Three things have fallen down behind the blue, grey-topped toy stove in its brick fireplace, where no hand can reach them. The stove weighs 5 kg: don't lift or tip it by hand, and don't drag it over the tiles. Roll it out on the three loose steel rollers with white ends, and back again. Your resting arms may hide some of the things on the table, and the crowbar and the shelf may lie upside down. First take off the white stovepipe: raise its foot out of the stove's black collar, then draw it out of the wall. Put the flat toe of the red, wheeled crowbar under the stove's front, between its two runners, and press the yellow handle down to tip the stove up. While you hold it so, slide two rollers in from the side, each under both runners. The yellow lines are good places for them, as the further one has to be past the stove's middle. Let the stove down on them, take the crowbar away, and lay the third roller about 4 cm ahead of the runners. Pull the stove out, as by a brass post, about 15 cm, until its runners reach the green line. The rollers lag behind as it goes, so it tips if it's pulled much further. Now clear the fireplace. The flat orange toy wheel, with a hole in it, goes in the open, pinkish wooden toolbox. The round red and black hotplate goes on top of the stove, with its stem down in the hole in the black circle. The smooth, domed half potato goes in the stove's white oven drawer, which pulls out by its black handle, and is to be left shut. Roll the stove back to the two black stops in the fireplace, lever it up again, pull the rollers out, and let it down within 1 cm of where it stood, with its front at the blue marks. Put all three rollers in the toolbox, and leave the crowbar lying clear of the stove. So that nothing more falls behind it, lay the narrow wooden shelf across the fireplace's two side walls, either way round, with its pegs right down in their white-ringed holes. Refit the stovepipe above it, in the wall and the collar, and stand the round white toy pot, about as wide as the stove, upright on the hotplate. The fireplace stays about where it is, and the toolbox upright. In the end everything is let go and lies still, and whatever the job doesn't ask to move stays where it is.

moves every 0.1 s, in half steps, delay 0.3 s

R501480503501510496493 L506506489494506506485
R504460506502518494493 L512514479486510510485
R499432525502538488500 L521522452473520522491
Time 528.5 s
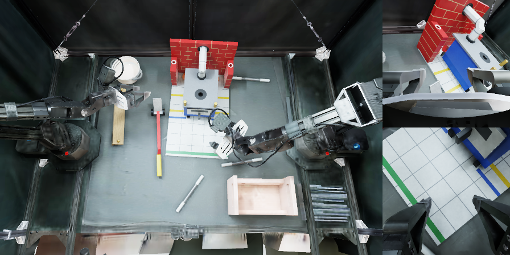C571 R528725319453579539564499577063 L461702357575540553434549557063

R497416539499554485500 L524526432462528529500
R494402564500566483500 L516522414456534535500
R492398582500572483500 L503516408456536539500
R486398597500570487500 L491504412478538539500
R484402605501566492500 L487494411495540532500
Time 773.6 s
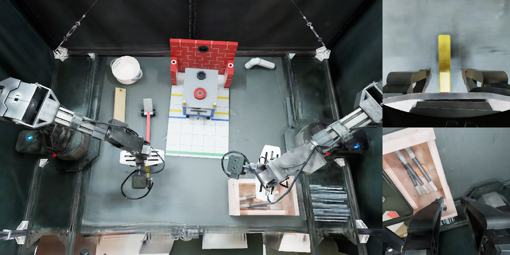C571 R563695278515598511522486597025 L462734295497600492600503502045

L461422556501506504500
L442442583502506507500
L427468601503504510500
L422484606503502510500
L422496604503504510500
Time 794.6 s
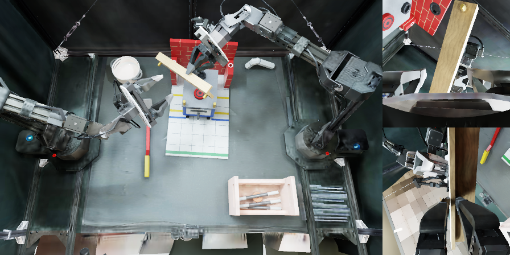C571 R502656346431548446551585511007 L485665341571512570542572445062

R578578579570456489494 L478486501426480476500
R585582584570456489494 L478488503427476474500
R587586584570456489494 L477488505428472474500
R576580578570458489494 L477488505430468477500
R563572574570460489494 L476488506432464478500
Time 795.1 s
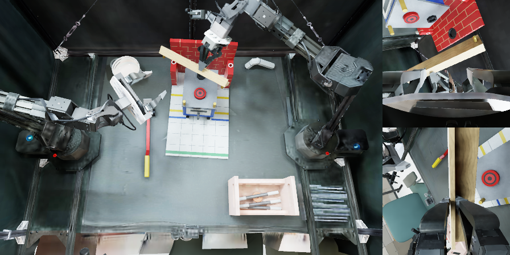C571 R514671359453578459540560569007 L478664344563539567563524426062

R525562566569460485494 L476494508435460481500
R495558560569460480494 L480498508437458481500
R484554543547470483494 L480500508438454482500
R488558538526482488494 L480498510442452483500
R504552537509496493494 L477498511444450484500
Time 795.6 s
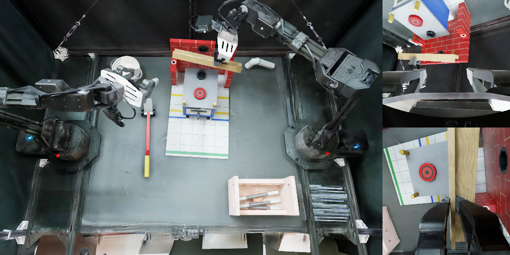C571 R524687375471595493514512598007 L470665350548564560585480452062

R510548538 L474500514445446487500
R511534527 L474502514448444490500
R512526521 L476502515452442491500
R508516513 L476506515456440493500
R505508510 L477510517459438496500
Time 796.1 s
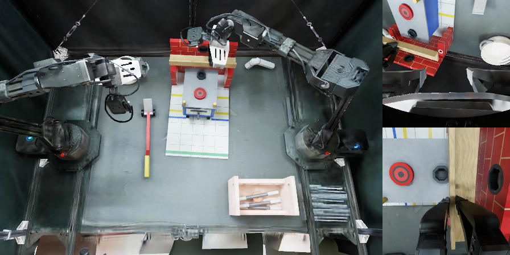C571 R522696380476597500505501600007 L461666357530583547592462508062

R507506509 L477514517462436499500
R507504509 L476514519464434500500
R506504508 L476518519468434501500
R507504509 L478522520471434504500
R507504509 L479528522476432508500
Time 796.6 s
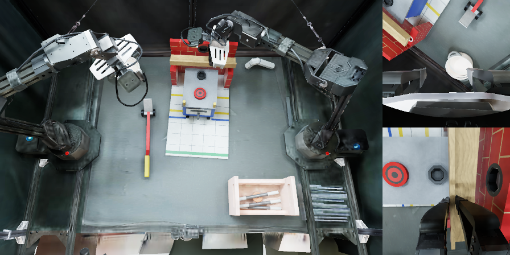C571 R522697381476597500505501600007 L452670364509595530571473565062

R507504509 L481532523479432512500
R507504509 L482544526480432514500
R507504509 L484550526484434515500
R506504506 L487574529487436519500
R506504508 L494590530490440522500
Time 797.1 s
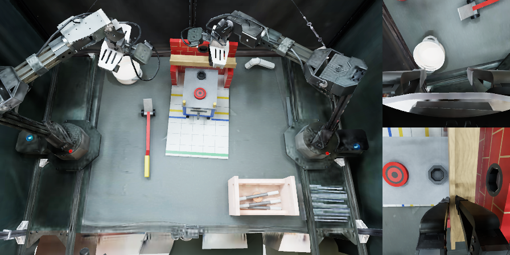C571 R522698381476597500505501600007 L443679371487599510521493597062

R506504506 L505606527495466513500
R505504504 L513614522499490504500
R506502506 L525604513
R506502506 L534594506501508498500
R505502504 L534574500501510498500
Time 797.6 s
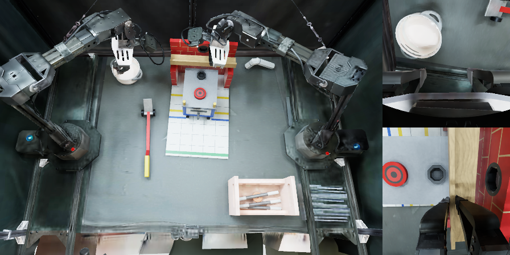C571 R522698381476597500505501600007 L438700379473596496481499598062

R504502506 L534562495501508498500
R506502506 L529542489501508498500
R504504506 L525526490501508496500
R506504506 L524512487501510496500
R504502506 L524504487501510496500
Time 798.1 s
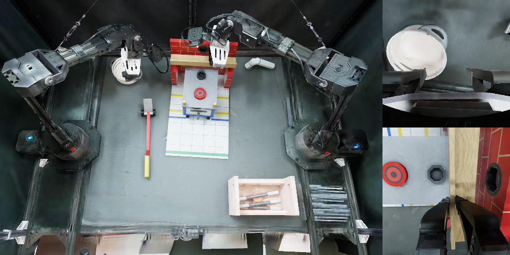C571 R522698381476597500505501600007 L440716381473596495480499598062

R506504506 L522500487501508498500
R504502506 L522498487501508498500
R504504506 L522498487501508498500
R504502506 L522498487501510498500
R504504506 L522498487499508497500
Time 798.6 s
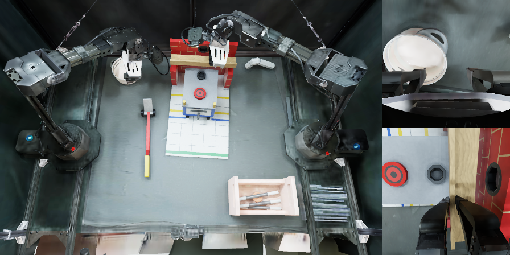C571 R523698381476597500506501600007 L441718381473596496480499598062

R506504506 L524498487499510497500
R504502506 L524498487501510498500
R503500503 L524496487501510496500
L523494489501508496500
L523496489501508496500
L524494487501510496500
R500504506 L524494487501510496500
R495504513502500501494 L523496489501510496500
R492506516 L523496489501508496500
R490508516504500501494 L524494487501508496500
